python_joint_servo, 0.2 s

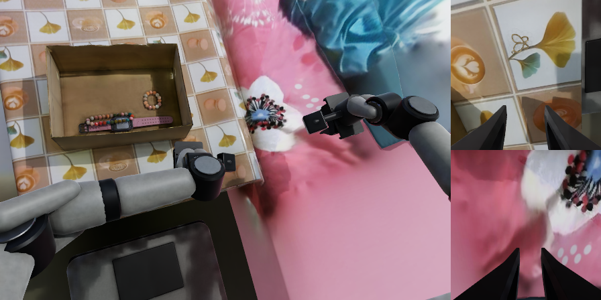R joints -58 89 -65 -90 -3 -14 -64, 349 -483 175, 0 1 -100, 100 7 0, 21. L joints -51 -4 -84 -90 -6 75 -54, 336 -134 51, 1 0 -100, -98 20 -1, 35. Camera 213 5 798, 19 -32 -93, -26 -93 27
right.servo_j([-1.005, 1.552, -1.142, -1.565, -0.045, -0.242, -1.118])
right.gripper.move(0.021)
left.servo_j([-0.884, -0.069, -1.468, -1.575, -0.111, 1.311, -0.941])
left.gripper.move(0.035)

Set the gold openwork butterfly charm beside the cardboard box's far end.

left.servo_j([-0.869, -0.162, -1.473, -1.485, -0.118, 1.305, -0.961])
left.gripper.move(0.036)
